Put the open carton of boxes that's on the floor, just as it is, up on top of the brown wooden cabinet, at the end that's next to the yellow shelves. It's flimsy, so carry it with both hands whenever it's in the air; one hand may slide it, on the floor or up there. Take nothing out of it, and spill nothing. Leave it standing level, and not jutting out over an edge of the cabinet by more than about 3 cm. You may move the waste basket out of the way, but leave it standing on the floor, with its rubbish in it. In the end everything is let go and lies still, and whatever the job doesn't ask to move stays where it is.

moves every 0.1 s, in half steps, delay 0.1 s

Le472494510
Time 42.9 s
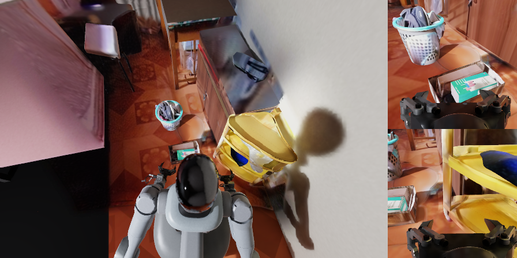C562 R565850343497556583600499504097e573778195 L456849354521555581597499476097e417777211

Le446488521
Le435486526
L504500499e438486530
Le439486534
Le440486537
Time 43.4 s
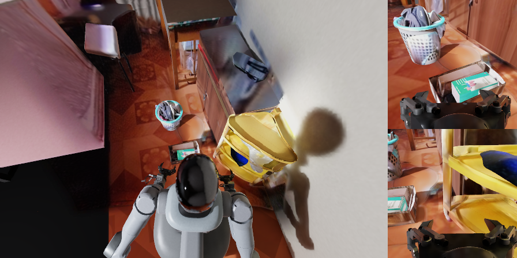C562 R565850343497556583600499504097e573778195 L456848354520555581597499476097e403774217

Le430480546
Le427478551
L499502496e427476558
L497504497e426474562
L497504497e428474568
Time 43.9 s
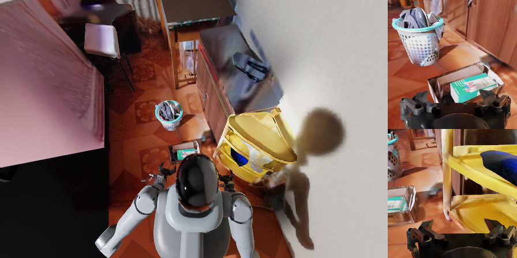C562 R565850343497556583600499504097e573778195 L457848354521555581597499475097e391771227

L495504497e431474571
L495506495e434472575
L493504496e437472578
L493506496e441470581
L493506496e444472584
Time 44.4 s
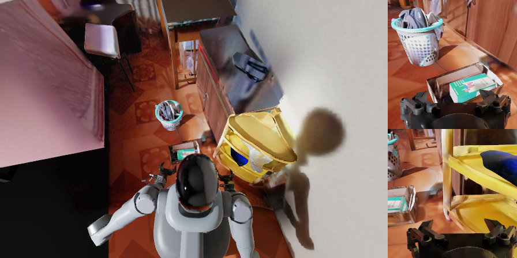C562 R565850343497556583600499504097e573778195 L458848354521555581597499475097e380766240

L491506496e449470587
L489506497e454470588
L489504497e458470588
L489504497e463468591
L487504497e466468595
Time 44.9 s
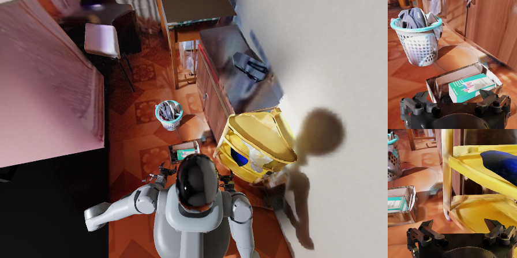C562 R565850343497556583600499504097e573778195 L458848354522555581597498475097e373762255

L487504497e472468593
L484504496e476468594
L482504497e481466595
L481504497e485466596
L481504497e489466596
